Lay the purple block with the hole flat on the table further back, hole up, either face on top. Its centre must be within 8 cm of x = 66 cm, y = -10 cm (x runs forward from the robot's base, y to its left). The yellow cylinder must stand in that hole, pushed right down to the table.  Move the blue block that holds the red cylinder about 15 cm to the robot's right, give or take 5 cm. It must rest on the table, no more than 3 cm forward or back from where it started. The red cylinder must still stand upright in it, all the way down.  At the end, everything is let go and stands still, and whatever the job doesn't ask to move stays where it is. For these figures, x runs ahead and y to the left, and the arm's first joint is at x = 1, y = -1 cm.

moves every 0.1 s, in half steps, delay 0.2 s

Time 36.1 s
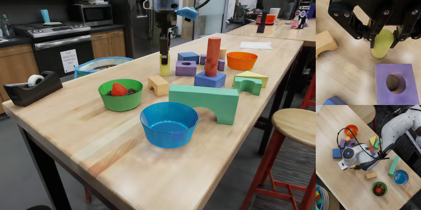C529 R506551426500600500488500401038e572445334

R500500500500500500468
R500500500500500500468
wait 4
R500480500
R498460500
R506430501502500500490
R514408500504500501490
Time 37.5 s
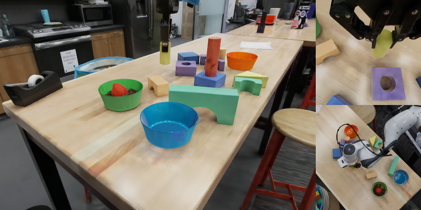C529 R507539427496600505488505401032e576440329

R573498489530500512490
R564506485523500508490
R551506489517498505490
R541506495514498502490
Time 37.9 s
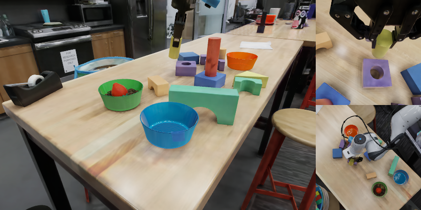C529 R517536429487597521486520403032e584432321

R536504500512498502490
R530502503510498502490
R526502505510498502490
R521500506510500502490
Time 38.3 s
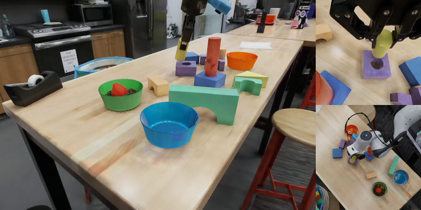C529 R523538427485595527485525404032e587430317

R521500506510500502490
R519498505508500501490
R515496507506498501490
R509494506
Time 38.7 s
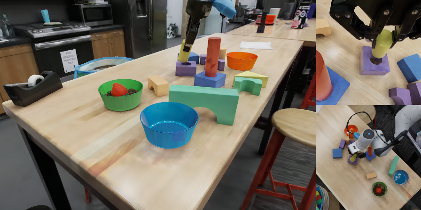C529 R526539428483594531485528405032e588429316

R505492507
R503492507
R501492506
R501492506
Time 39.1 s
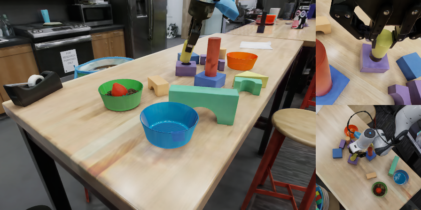C529 R527540427483593532485529406032e589429316

R501494506
R499496504
hold
hold
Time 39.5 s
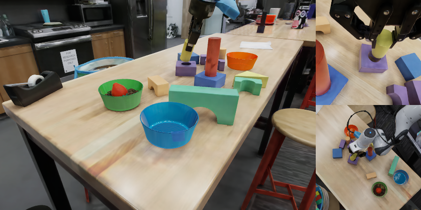C529 R528539428483593533485530406032e589429315

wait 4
R498508500
R500514498
R503520494
R505524493
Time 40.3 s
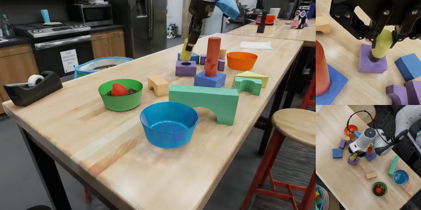C529 R527539428483593533486530406032e589429315

R506524489
R509522485
R506520487494500497490
R506518487487500494490
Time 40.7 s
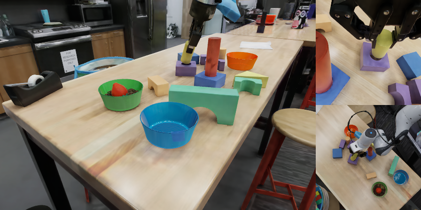C529 R528541427483593533486530406032e589429315

R503516492476500488490
R500516498467500482490
R494516513461500479490
R488522524459500479490
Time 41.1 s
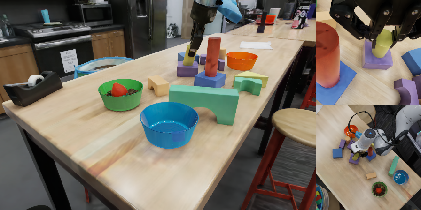C529 R530543424486595527487525404032e589429316

R485534530463502481490
R486542532470502485490
R489544528476502488490
R492534523483500491490
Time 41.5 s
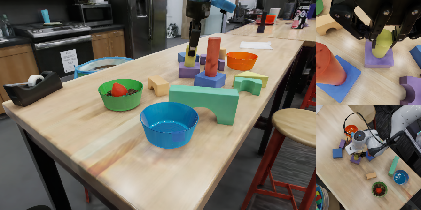C529 R529544424495599509488508401032e585432321

R495528519489500494490
R497524516492500497490
R500524512494502497490
R501526508494502497490
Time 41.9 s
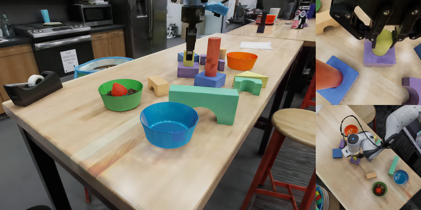C529 R528548426499600502489502401032e582436327

R501522508494502497490
R500518510
R500514510
R500510510
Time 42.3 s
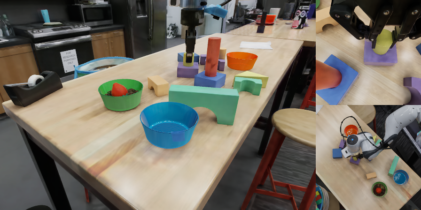C529 R528550426499600501489501401032e581437328

R500510510
R500510510
R501510508
R501508506
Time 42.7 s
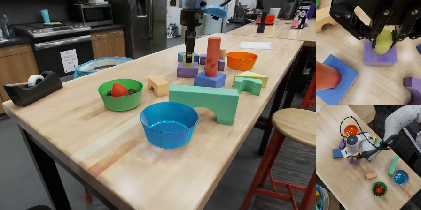C529 R528550426500600501489501401032e581437329

R501504504
hold
hold
hold
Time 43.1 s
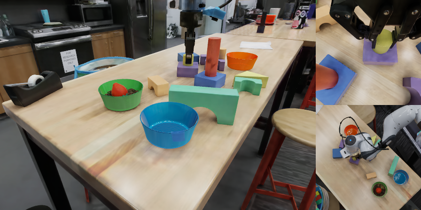C529 R528552427500600500488500401032e580439330

R499500496
R499500496
R499500496
hold
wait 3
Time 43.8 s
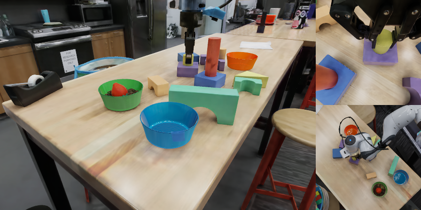C529 R528552427500600500488500401032e580439330

hold
R502500498500500500538
R502500498500500500538
R502500498500500500537
R502500498500500500529
R502500498500500500520
